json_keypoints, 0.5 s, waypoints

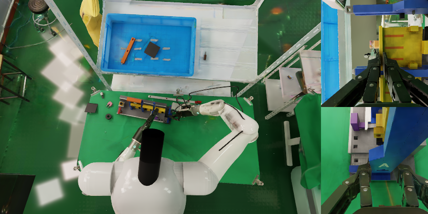R 398 -115 52, 12 63 -77, 98 -20 0, 34. L 396 -28 144, 85 -53 0, -1 -1 -100, 5. Camera 40 -42 1347, 30 -1 -95, -1 -100 1
{"right": {"points": [383.5, -190.3, 144.6, 372.0, -109.9, 52.3, 424.9, -120.7, 52.0]}, "left": {"points": [293.8, 35.5, 144.2, 395.8, -27.7, 131.5, 396.0, -27.5, 156.3]}}

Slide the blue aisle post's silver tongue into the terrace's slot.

{"right": {"points": [385.3, -178.0, 143.7, 391.0, -100.2, 52.0, 410.6, -104.3, 52.0]}, "left": {"points": [293.9, 35.5, 144.2, 395.8, -27.7, 133.9, 396.0, -27.6, 153.8]}}
